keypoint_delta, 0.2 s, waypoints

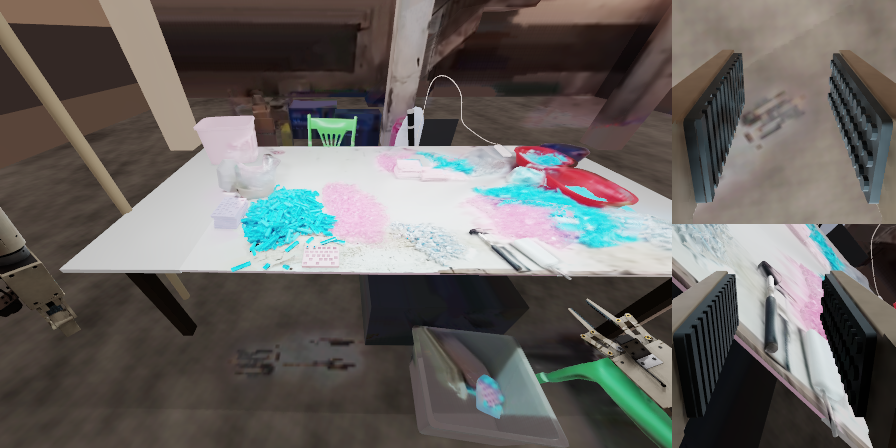R 565 487 276, -2 19 98, 68 -71 15, 30. L -544 442 227, -19 98 -9, -85 -12 51, 31. Base. Head 0 40. Camera 668, 0 64 77, 100 1 0

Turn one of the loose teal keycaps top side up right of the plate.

R500500500503497500497503499 L500500500504501498496499502 B510499500 E500500
